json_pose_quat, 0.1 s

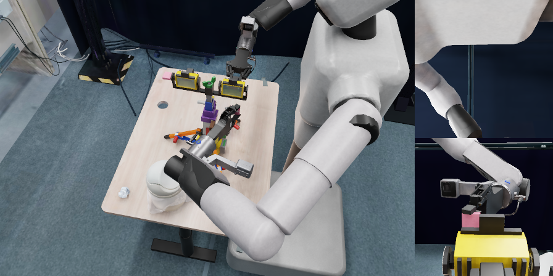R 277 -109 370, 6 100 -1, 100 -6 -1, 22. L 254 34 368, -43 -90 1, -1 0 -100, 29. Camera 214 696 1121, 11 -59 -80, -98 -19 0
{"right": {"position": [0.277, -0.109, 0.370], "rotation": [0.487, -0.519, -0.485, -0.509], "gripper": 0.022}, "left": {"position": [0.254, 0.034, 0.368], "rotation": [0.160, -0.150, -0.688, 0.692], "gripper": 0.029}}

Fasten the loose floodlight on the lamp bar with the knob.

{"right": {"position": [0.281, -0.109, 0.370], "rotation": [0.486, -0.520, -0.484, -0.509], "gripper": 0.010}, "left": {"rotation": [0.160, -0.150, -0.689, 0.691], "gripper": 0.018}}
